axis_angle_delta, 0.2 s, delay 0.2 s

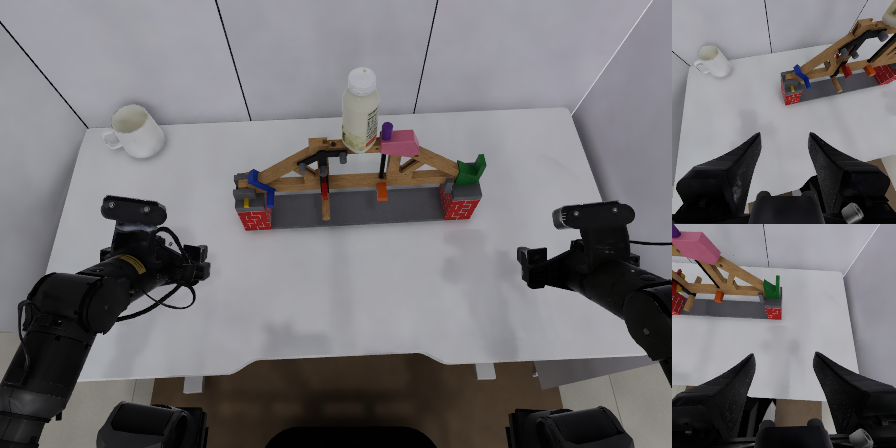R 236 -274 256, 62 8 -78, 13 -99 0, 72. L 240 267 249, 60 -11 -79, -16 -99 1, 59. Camera -5 23 834, 44 2 -90, 1 -100 -2

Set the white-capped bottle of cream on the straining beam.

right position: 0.1 0.1 0.1; rotation: 0.59 -0.79 -0.15 0.5; gripper: 7.3
left position: 0.0 0.0 0.0; rotation: -0.15 0.99 0.02 0.1; gripper: 6.0
